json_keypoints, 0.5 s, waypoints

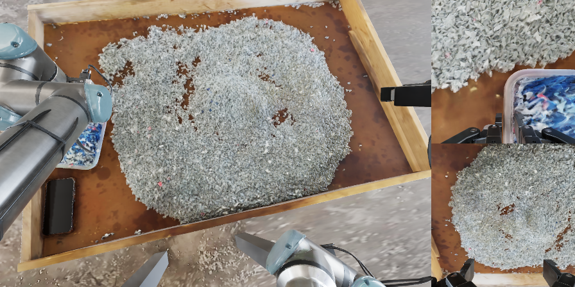R 382 -367 424, 50 0 -87, 0 100 0, 88. L 630 307 49, 0 0 -100, -97 24 0, 19. Camera 252 19 730, 28 -14 -95, -20 -98 9
{"right": {"points": [321.7, -367.2, 527.7, 381.9, -420.9, 423.9, 381.4, -313.3, 423.7]}, "left": {"points": [629.9, 306.6, 169.2, 611.3, 311.2, 49.1, 649.5, 301.9, 49.3]}}

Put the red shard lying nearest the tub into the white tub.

{"left": {"points": [617.2, 267.7, 215.1, 599.4, 275.9, 95.0, 636.1, 259.1, 95.2]}}
